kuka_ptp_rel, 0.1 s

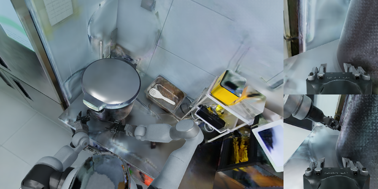R joints -153 -70 64 99 69 22 6, 412 105 55, 17 84 -51, 98 -8 19, 47. L joints 90 -69 -20 -118 -43 13 -49, 469 304 45, 83 32 -46, 45 -87 20, 47. Camera -5 -5 1189, 56 -6 -83, 20 -96 21

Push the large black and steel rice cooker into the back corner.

R: PTP_REL {A1 0.21, A2 0.00, A3 0.01, A4 -0.06, A5 0.01, A6 -0.10, A7 -0.02}
R: GRIP(51.0)
L: PTP_REL {A1 -0.38, A2 -0.04, A3 0.11, A4 0.16, A5 -0.01, A6 0.19, A7 -0.09}
L: GRIP(50.6)
